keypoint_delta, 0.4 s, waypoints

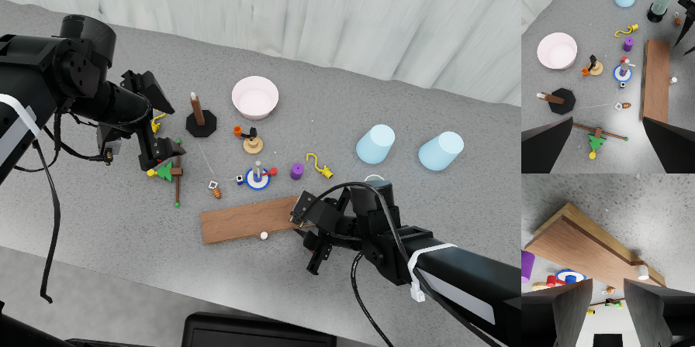R 95 665 147, -58 76 29, -47 -3 -88, 29. L -139 509 276, 48 87 15, 32 -1 -95, 83. Camera 743, 2 93 36, 100 -2 0

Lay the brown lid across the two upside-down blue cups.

R457524485474487491486490476 L500500500502501495499501504
